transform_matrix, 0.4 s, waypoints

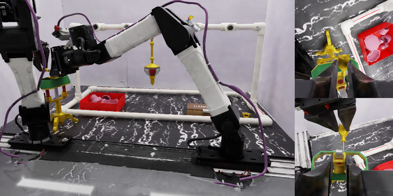R 153 320 220, 33 93 -18, 94 -34 0, 22. L 181 390 233, 38 24 -89, 90 -33 29, 20. Camera -589 -155 383, 94 15 -31, 16 -99 0
right matrix: 0.055 0.942 0.331 0.153 0.168 -0.336 0.927 0.320 0.984 0.005 -0.177 0.220; gripper: 0.022
left matrix: 0.223 0.898 0.380 0.181 0.913 -0.329 0.243 0.390 0.343 0.293 -0.892 0.233; gripper: 0.020

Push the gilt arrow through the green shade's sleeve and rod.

right matrix: 0.058 0.942 0.331 0.153 0.168 -0.336 0.927 0.320 0.984 0.002 -0.177 0.220; gripper: 0.008
left matrix: 0.177 0.924 0.338 0.174 0.921 -0.277 0.276 0.396 0.348 0.262 -0.900 0.229; gripper: 0.006
